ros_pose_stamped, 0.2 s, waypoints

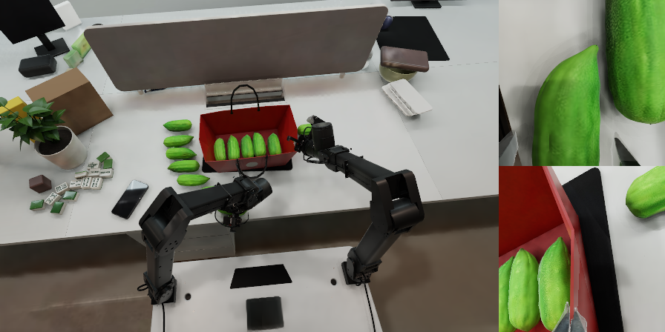R 457 -186 109, 71 28 -65, -15 -84 -53, 3. L 248 82 39, 26 31 -91, 96 -21 20, 62. Camera -99 29 918, 50 -3 -86, -9 -100 -2
right_pose: {position: {x: 0.4569, y: -0.1859, z: 0.1091}, orientation: {x: -0.892, y: 0.172, z: -0.352, w: 0.227}}
right_gripper: {position: 0.0026}
left_pose: {position: {x: 0.2477, y: 0.0824, z: 0.0391}, orientation: {x: -0.752, y: -0.626, z: -0.204, w: 0.037}}
left_gripper: {position: 0.0616}

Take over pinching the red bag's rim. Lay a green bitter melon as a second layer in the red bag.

right_pose: {position: {x: 0.4569, y: -0.1859, z: 0.1091}, orientation: {x: -0.890, y: 0.176, z: -0.352, w: 0.231}}
right_gripper: {position: 0.0000}
left_pose: {position: {x: 0.2517, y: 0.0815, z: 0.0285}, orientation: {x: -0.749, y: -0.628, z: -0.205, w: 0.040}}
left_gripper: {position: 0.0216}
